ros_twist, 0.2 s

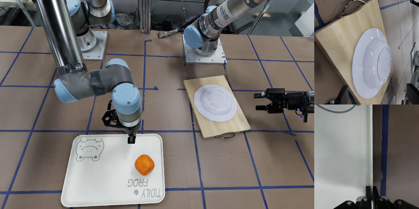R 573 -42 24, 0 0 -100, -100 -2 0, 6. L 450 502 107, -28 -78 -56, -18 -53 83, 88. Camera 814 17 710, -50 6 -87, 2 100 6

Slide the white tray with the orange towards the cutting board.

right_twist: {linear: {x: -0.047, y: 0.019, z: -0.003}, angular: {x: 0.00, y: 0.00, z: 0.00}}
right_gripper: {position: 0.000}
left_twist: {linear: {x: 0.000, y: 0.000, z: 0.000}, angular: {x: 0.00, y: 0.00, z: 0.00}}
left_gripper: {position: 0.087}
